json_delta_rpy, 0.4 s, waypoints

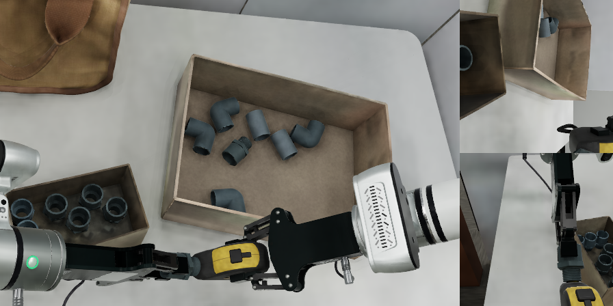R 269 -56 173, 0 71 -71, 100 2 2, 32. L 266 31 174, -2 -89 -45, -1 -45 89, 25. Camera 127 190 855, 35 -32 -88, -13 -95 29

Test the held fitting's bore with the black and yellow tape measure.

{"right": {"position": {"x": -2.6, "y": -33.9, "z": -34.3}, "rotation": {"roll": -4.6, "pitch": -0.3, "yaw": -0.2}, "grip": 0.00}, "left": {"position": {"x": 3.2, "y": 3.3, "z": -0.7}, "rotation": {"roll": 2.9, "pitch": 0.3, "yaw": 0.4}, "grip": 0.00}}
